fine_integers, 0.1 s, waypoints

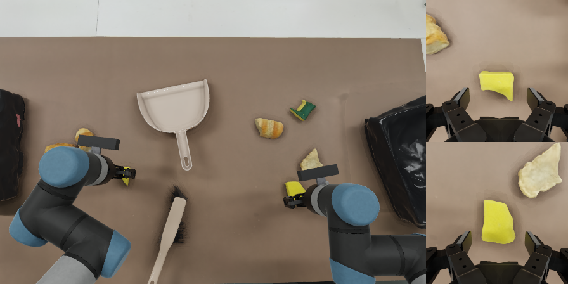R 406 -277 72, 0 0 -100, 17 -99 0, 75. L 487 267 73, 0 -1 -100, -12 -99 1, 79. Camera 449 2 874, 15 -2 -99, -2 -100 2
40602,-27691,7159,-31298,-2630,71,7465,48656,26732,7313,31280,-1961,34,7904

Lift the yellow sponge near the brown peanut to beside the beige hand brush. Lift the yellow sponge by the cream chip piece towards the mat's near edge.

41343,-27285,3691,-31288,-2616,-28,7463,48933,26822,3813,31325,-1646,43,7500
